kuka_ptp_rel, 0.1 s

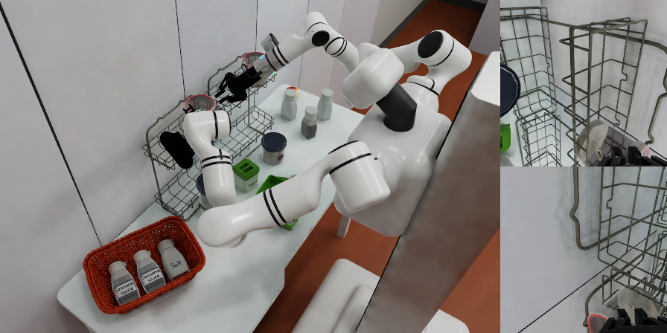R joints 52 104 -90 -99 42 78 123, 495 -8 335, 60 52 -61, -71 -1 -71, 13. L joints -37 -80 95 103 -63 -65 -122, 492 112 335, 62 -50 -61, 71 1 71, 13. Camera -144 757 1102, 39 -56 -73, -82 -58 1

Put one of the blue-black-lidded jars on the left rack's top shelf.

R: PTP_REL {A1 -2.81, A2 1.32, A3 -2.06, A4 -7.12, A5 -1.76, A6 2.78, A7 2.80}
R: GRIP(13.7)
L: PTP_REL {A1 5.14, A2 0.60, A3 -0.97, A4 7.77, A5 1.06, A6 -0.99, A7 -3.42}
L: GRIP(14.2)
